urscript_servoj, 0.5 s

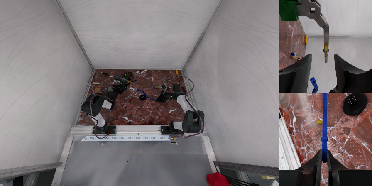R joints -1 74 44 -33 -61 -23, 243 -166 141, 24 87 -43, 71 -46 -53, 8. L joints -18 98 22 76 3 -92, 384 141 166, 94 -34 1, 0 4 100, 36. Camera -178 4 964, 51 -1 -86, 0 -100 1
servoj([-0.0190, 1.2942, 0.7684, -0.5679, -1.0648, -0.3977]) # right
rq_move(232) # right
servoj([-0.3155, 1.7069, 0.3859, 1.3301, 0.0464, -1.6111]) # left
rq_move(152) # left

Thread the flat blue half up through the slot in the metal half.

rq_move(255) # right
servoj([-0.3326, 1.7409, 0.4268, 1.3436, 0.0284, -1.6052]) # left
